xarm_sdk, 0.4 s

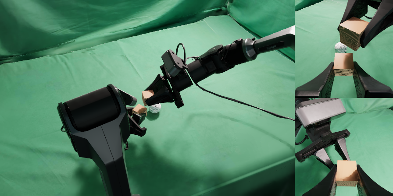R 309 117 135, 13 88 -46, 99 -16 -2, 28. L 304 156 85, 46 -77 -45, -86 -51 1, 30. Camera -288 377 784, 65 -28 -71, -39 -92 0
right.set_servo_cartesian([308.8, 116.8, 134.8, -177.2, -62.8, 78.4])
right.set_gripper_position(242)
left.set_servo_cartesian([304.0, 156.1, 85.1, 178.9, -63.3, -58.2])
left.set_gripper_position(253)

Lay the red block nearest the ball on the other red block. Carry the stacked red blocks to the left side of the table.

right.set_servo_cartesian([309.1, 115.6, 140.6, -178.1, -62.8, 78.8])
right.set_gripper_position(0)
left.set_servo_cartesian([300.9, 156.4, 86.3, 178.2, -63.1, -57.3])
left.set_gripper_position(0)
